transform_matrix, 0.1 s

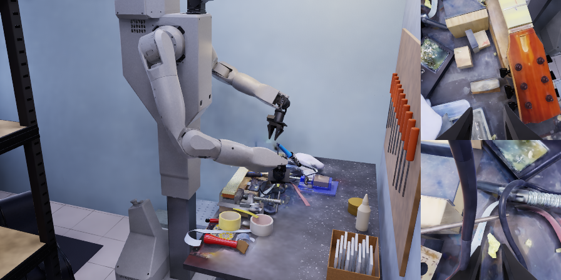R 487 90 33, -12 68 -73, 99 16 -1, 20. L 399 363 161, -14 -51 -85, -97 25 0, 30. Base. Camera 770 -1726 912, -31 89 -34, 94 33 0
right matrix: -0.112 0.986 -0.120 0.487 0.718 0.164 0.677 0.090 0.687 -0.010 -0.726 0.033; gripper: 0.020
left matrix: -0.214 -0.967 -0.137 0.399 -0.819 0.254 -0.515 0.363 0.533 0.002 -0.846 0.161; gripper: 0.030
base: 0.000 0.000 0.000

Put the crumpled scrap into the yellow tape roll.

right matrix: -0.113 0.987 -0.119 0.488 0.719 0.163 0.676 0.091 0.686 -0.009 -0.727 0.029; gripper: 0.022
left matrix: -0.212 -0.968 -0.137 0.399 -0.818 0.252 -0.517 0.363 0.535 0.002 -0.845 0.161
